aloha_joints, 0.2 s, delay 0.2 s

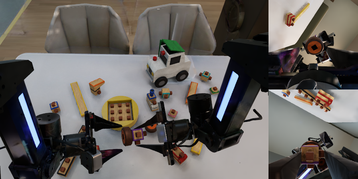R joints 13 127 31 59 -68 -66, 265 -16 184, 6 97 -22, -89 -4 -44, 42. L joints -12 131 24 77 71 86, 260 43 194, 12 -98 -16, 56 -7 83, 71. Camera 5 27 702, 64 -7 -76, -11 -99 0
[-0.208, 2.278, 0.425, 1.338, 1.235, 1.508, 0.85, 0.230, 2.208, 0.533, 1.030, -1.185, -1.145, 0.50]

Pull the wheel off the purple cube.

[-0.255, 2.306, 0.442, 1.416, 1.181, 1.446, 0.85, 0.230, 2.208, 0.533, 1.030, -1.185, -1.145, 0.00]
